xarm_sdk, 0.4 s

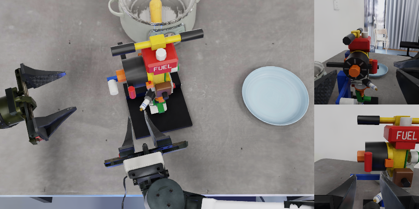R 244 41 264, 97 23 1, 23 -97 -1, 30. L 285 182 317, 33 -94 2, -95 -33 1, 80. Camera 2 6 878, 41 -1 -91, -2 -100 0
right.set_servo_cartesian([244.4, 41.0, 263.8, -45.8, -89.2, -121.1])
right.set_gripper_position(286)
left.set_servo_cartesian([285.0, 181.7, 316.5, 27.9, -88.7, 81.2])
left.set_gripper_position(771)

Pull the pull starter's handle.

right.set_servo_cartesian([231.3, 37.0, 263.2, 23.1, -89.6, -190.3])
right.set_gripper_position(299)
left.set_servo_cartesian([285.0, 181.7, 316.5, 27.4, -88.7, 81.7])
left.set_gripper_position(772)
